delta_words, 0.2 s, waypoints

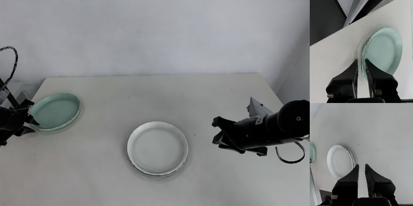R 164 416 267, -38 85 37, 83 49 -27, 18. L -415 481 376, 6 89 45, 44 -43 79, 21. Camera 507, -1 71 71, 100 2 0

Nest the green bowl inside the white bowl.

R down 1 tipaway 0 close 1 L right 0 tipaway 0 close 21
